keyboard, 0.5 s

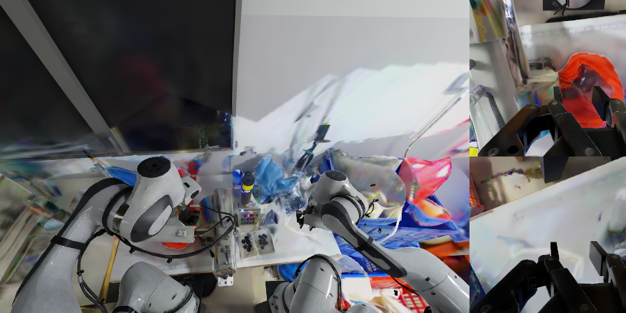R 365 869 322, -5 98 -18, -97 0 24, 40. L -163 669 249, 0 100 0, -100 0 -1, 40. Camera 1065, 3 76 65, 100 -3 0

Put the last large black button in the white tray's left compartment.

R> d75 r20 w20 i1 q2 j2 L> x1
